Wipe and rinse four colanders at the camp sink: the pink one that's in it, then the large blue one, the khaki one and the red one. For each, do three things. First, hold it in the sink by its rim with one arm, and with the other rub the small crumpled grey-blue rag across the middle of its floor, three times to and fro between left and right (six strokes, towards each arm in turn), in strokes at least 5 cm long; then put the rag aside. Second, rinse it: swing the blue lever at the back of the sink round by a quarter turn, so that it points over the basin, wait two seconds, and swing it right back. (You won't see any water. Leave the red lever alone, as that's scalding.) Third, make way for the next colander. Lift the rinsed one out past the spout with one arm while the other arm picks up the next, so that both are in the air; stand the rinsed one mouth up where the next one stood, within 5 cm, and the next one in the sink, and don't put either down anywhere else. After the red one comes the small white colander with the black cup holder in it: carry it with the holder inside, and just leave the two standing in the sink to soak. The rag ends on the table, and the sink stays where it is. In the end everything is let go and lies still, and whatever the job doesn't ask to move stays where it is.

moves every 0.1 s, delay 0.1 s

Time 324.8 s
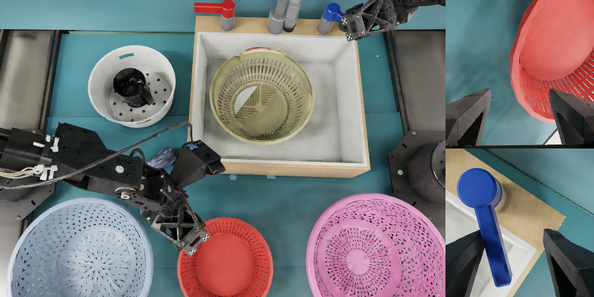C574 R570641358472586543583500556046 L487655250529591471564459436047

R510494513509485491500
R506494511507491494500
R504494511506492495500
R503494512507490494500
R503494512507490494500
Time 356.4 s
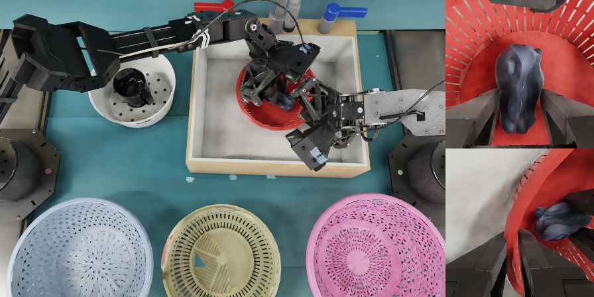C574 R547661312473591531433459562003 L534667324541586470441500419031

L466504498501501522490
L471504498501501519490
L489504498501501507490
L505505499500501497490
L519506500500500488490
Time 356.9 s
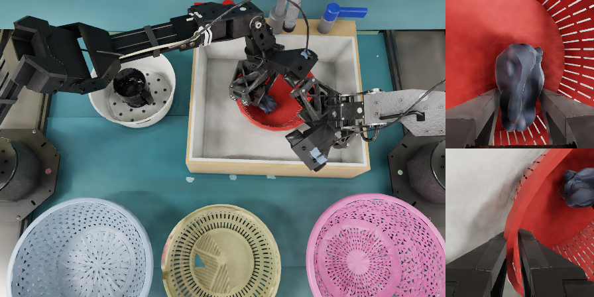C574 R546661312472591531433458561003 L525667323521593471441488420031

L528506500500499482490
L533505500500499479490
L534504497500500478490
L529504496499499481490
L525503497498499484490
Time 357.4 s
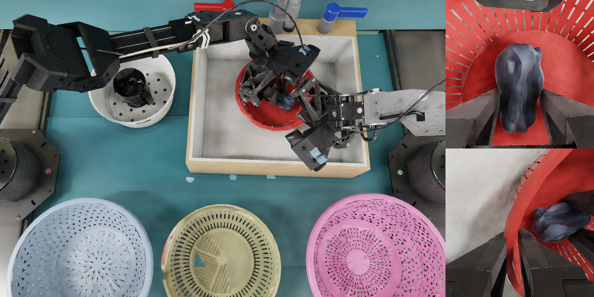C574 R546661312472591531433458562003 L537667325546584471440506421031

L507504497498499496490
L493504495498499506490
L480504495499499515490
L472504495500500520490
L476505495501501516490
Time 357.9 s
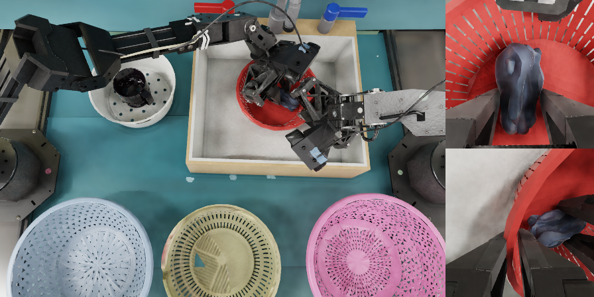C574 R547661312473591531433459562003 L536667325544585470441502419031

L478504497501501514490
L479504497500501514490
L479503497500501514490
L482504498500501512490
L488504498500500508490
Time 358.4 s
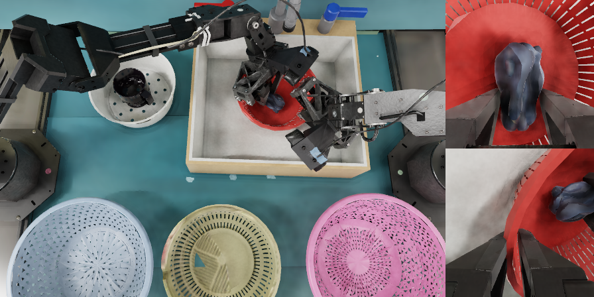C574 R547661312473591531433459562003 L528667324529591470440493420031

L490503498500500507490
L489503498500500507490
L488503499500500508490
L488503499500500508490
L488503500500500508490
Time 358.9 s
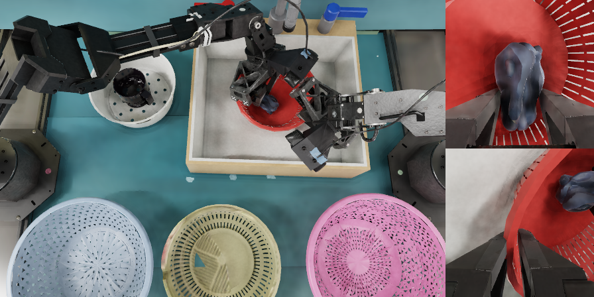C574 R546661311472591531433458561003 L525667323522593470442488420030

L491504501500500506490
L493504501500501504490
L495504501
L495504502
L495504502
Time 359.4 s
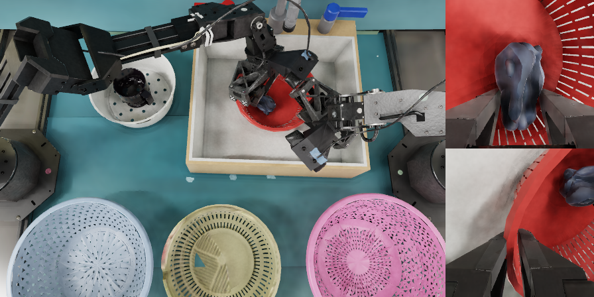C574 R546661311472591531433458561003 L524667323518594470442486420030

L495505502
L495504502
L495504502
L495504502
L495504502
L495496499
L496488496
L496482493
L498475491
L500468490
R501500502 L502462490
R502500502 L501459486501497497490
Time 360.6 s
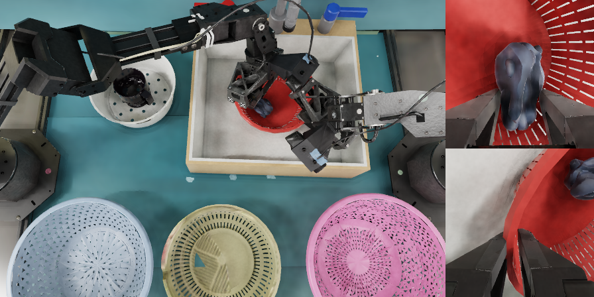C574 R546661311471591531433458561004 L521665320513594469442482420030

R502500502 L500460482502496496490
R501500502 L498462479503496496490
L497464477502495496490
R501500502499501500528 L494463477502494495490
R500500502499501501528 L491464479503493495490
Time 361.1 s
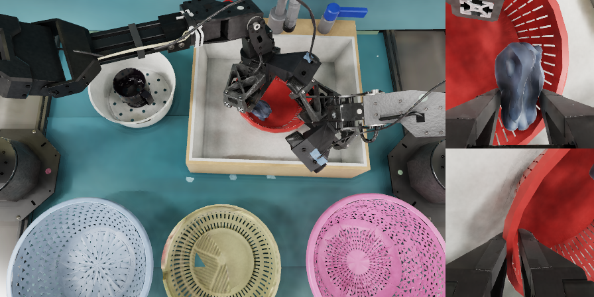C574 R547661311473591531433459562011 L518655314515595472448483416030

R500499502500500501519 L487467481504491494490
R498498500 L485468481504490494490
R498498500 L482471481504489494490
R498498499 L480473481505488494490
R500491497 L477477481505487494490
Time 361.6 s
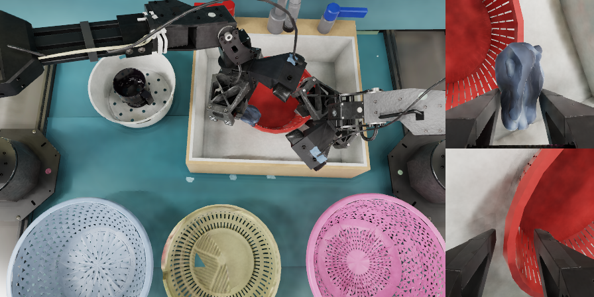C574 R547662312473591531433459562030 L510648307522596481463490408030

R504484495 L475479482505487494490
R504477492 L473482484505486493490
R504476490 L472485484506485493490
R508473500500505503507 L469487484506484492490
R511469511499510505507 L466489483506484493490
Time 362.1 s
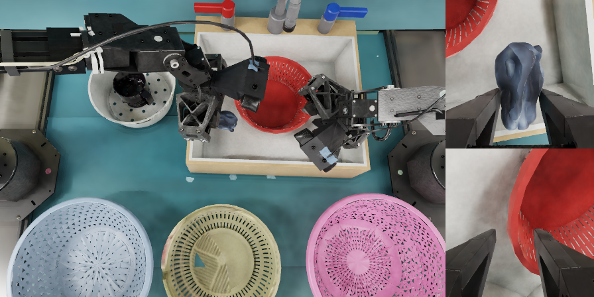C574 R550654310473591531434459563033 L497644301530595495485499401030

R512470522499514507508 L464493484505483493490
R512472529499516508505 L464495484505483492490
R509474532500517509506 L465499485505483492490
R508476533500517510500 L465501485505484492490
R508477534500517510500 L467508486504484492490
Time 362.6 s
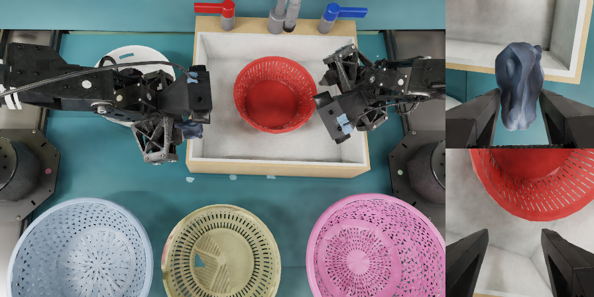C574 R558645321473589536454455576044 L480644296538592511516506401030

R508477535500517510500 L470513487504485493490
R508477536500517510500 L476521488503486494490
R507477536500517510500 L481525489502488494490
R507477536500517510500 L487530490502490495490
R507477536501517510500 L491531490501491496490
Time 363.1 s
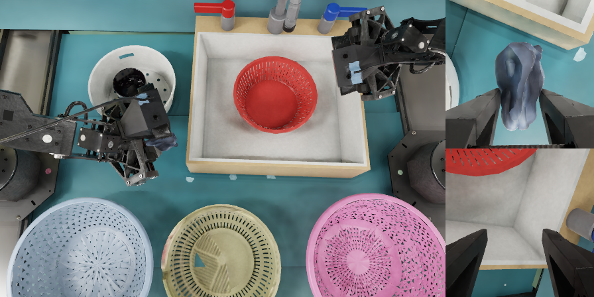C574 R563639334473587541478453585044 L470652292541588524539506408030

R508478537501517510500 L493536490501492498490
R509480537500518510500 L494540492500493498490
R508482535500517509500 L496538494
R506485530500514508500 L497535496
R504487526500511507500 L498530496501502502490
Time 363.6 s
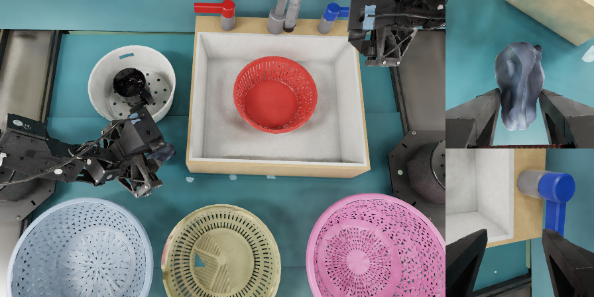C574 R569633349475584548507452587044 L468667290543585530553503415030

R501490518500507505500 L498521497501502502490
R500491516501507505500 L497512497501503502490
R499492516501506505500 L497507498
R501494516501506505500 L497505498
R501493515501506504500 L497505498
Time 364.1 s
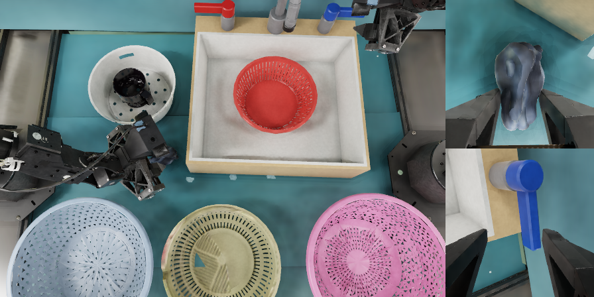C574 R571632354476583550518453587044 L468671290543585529551504414030

R499492514501505504500 L497505498
R499493513500505504500 L497505498
R499494513500505504500 L497504498
R499493513501504504500 L498502499
R498493510501503503500 L499502499500500501527
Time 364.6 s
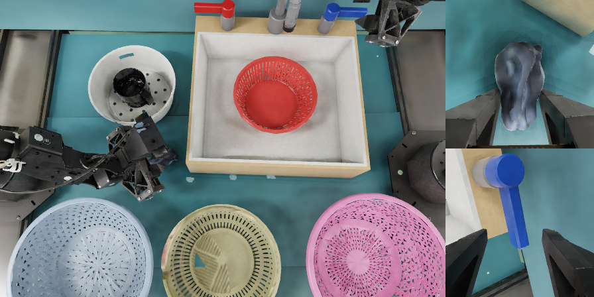C574 R573632357476583550524455586044 L468672289542586529551505414030

R497493507502502502500 L500501499500500500527
R496493506 L500500500500500500522
R496493505 L501499500500500500505
R496494504
R496493504
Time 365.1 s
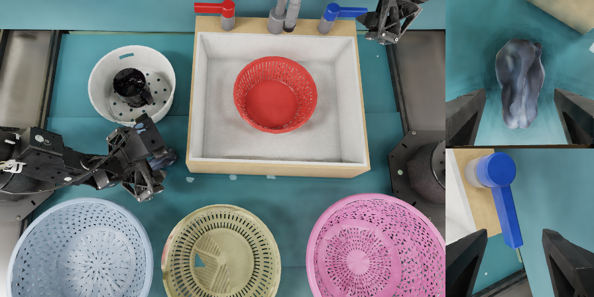C574 R573631359477583551526455585044 L467672289542586529551504414055

R497495503
R498496502
R498498501
hold
hold
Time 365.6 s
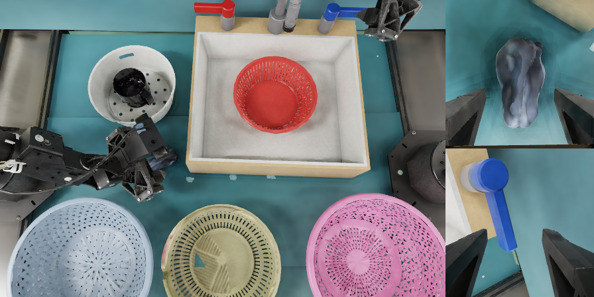C574 R572630360476582552527454585044 L467672289541586529551505414055

hold
R498510503 L496488496
R497520506 L490477492
R497528506 L485466495498496499500
R499532503 L480464501496492499500
R501525500 L483475504496493500500
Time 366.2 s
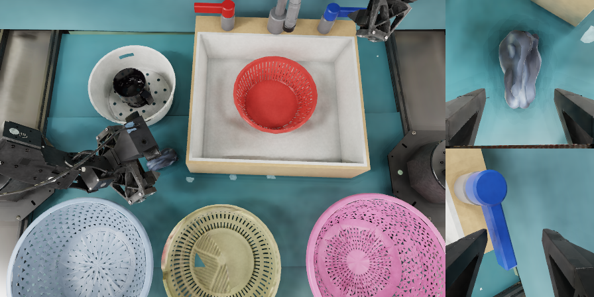C574 R570636363475581553527453584044 L463663288541587529552504415055

R502521499 L482478511494491501494
R502520500 L479479518493488502494
R502516495497504501500 L477477525491485502493
R502510491495508504500 L477478526490484501500
R501507487495510505500 L479481528489484501500
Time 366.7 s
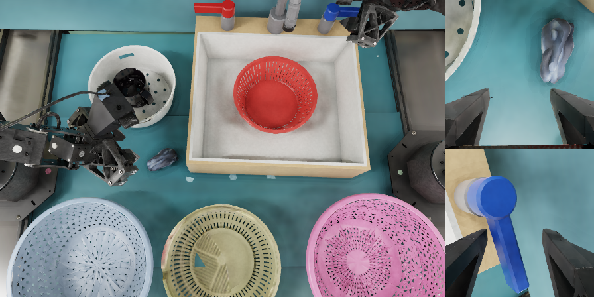C574 R569641364475581553533455583044 L453654295532591526565499424047

R499505485495510506500 L481484530489485500500
R499503483495510506500 L483488531490485500500
R499501483494510507500 L485490531490486499500
R498501482494511508500 L486492530491487499500
R497501481493512508500 L486493531491487499500
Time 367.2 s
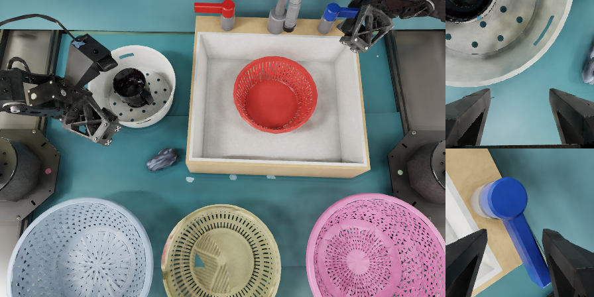C574 R568641360474582551553467578044 L444650308524595517579491439047

R496501480493511508500 L486494531491487499500
R494502479492511507500 L485496532490487500500
R492503479492512508500 L484498533490487500500
R491502480492512508500 L484499534489487499500
R490502482492511507500 L483501535489487499500
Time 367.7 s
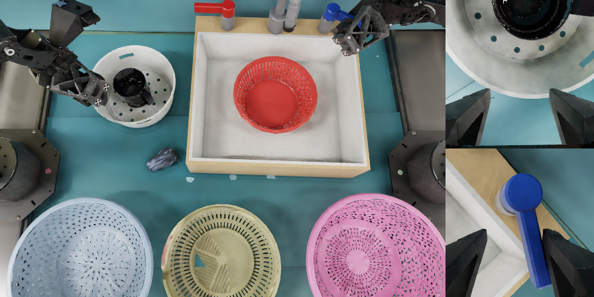C574 R565640354473583548570482569044 L437649320522597508587484454047

R490501484493511507500 L483502535489488499500
R493500488495507505500 L490501525493491499500
R493499491496506504500 L492503521494493498500
R492498492496506504500 L494504520494494498500
R491498493497505504500 L492504522494493498500
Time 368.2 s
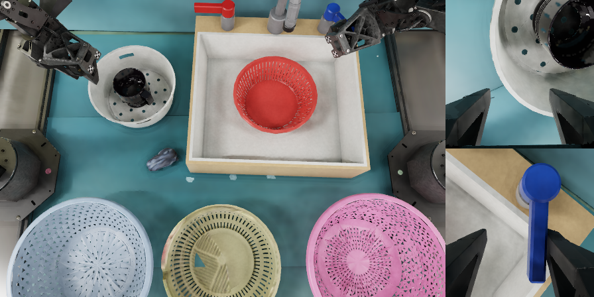C574 R561641350473585545583497556045 L430650332522598496593478469047

R491499494497504503500 L493503519495493498500
R489498494496506504500 L497501512497496499500
R488498494495508505500 L500499507
R489498495496506505500 L502499505
R490498496496507505500 L502499504
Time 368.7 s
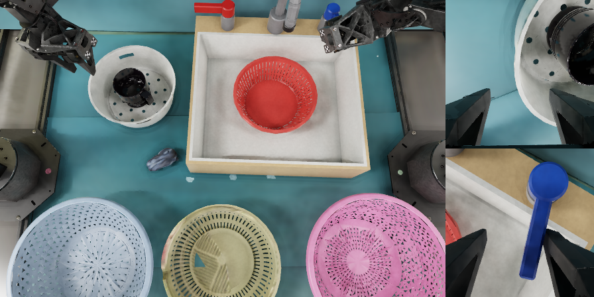C574 R559640349473586543589505546045 L428651335522597493594476475047

R489498497495508506500 L502499504
R491499497496506504500 L502498504
R491498498495507504500 L502499503
R491498498494509505500 L501500502
R492498498496506504500
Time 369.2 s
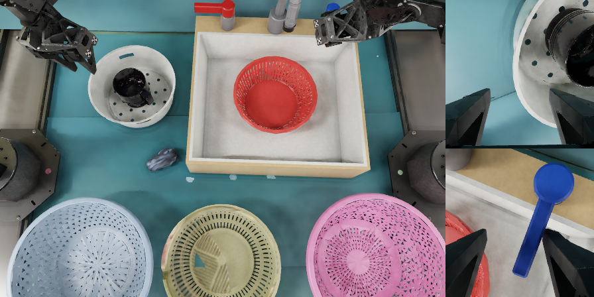C574 R556640349472587541593515532045 L428651336523597493594476475047

R495499497
R495498497
R496499497
R495499497
R495499497
R495499497
R495499497
R498501499498502502500
R501501501496506504500
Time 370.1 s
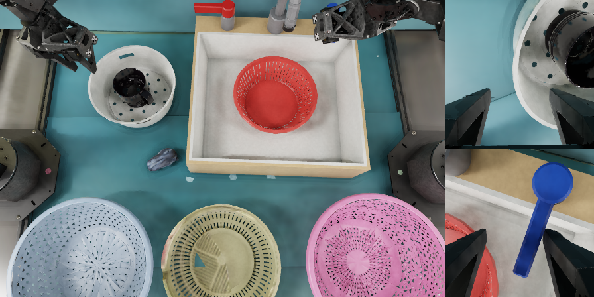C574 R555639350472587540595518527045 L428651336523597493594476475047

R505503503494511506500
R509504506493514507500
R512506508493514506500
R513506508493514506500
R510504506495511504500
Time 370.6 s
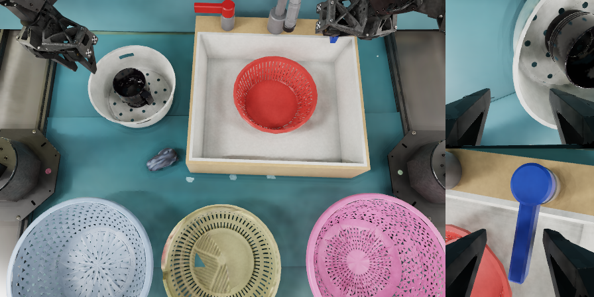C574 R557641352470588536595530506045 L428651336523597493594476475047

R508504504496508503500
R506504501497504501500
R505502501
R504502501
R504502500
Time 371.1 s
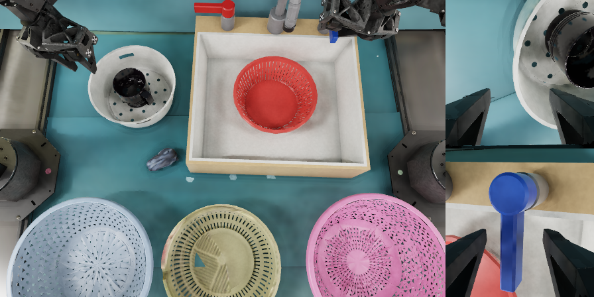C574 R558641353469588535594533498045 L428651336523597493594476475047

R503501500
R504501500
R503500500
R502501500
R502501499
hold
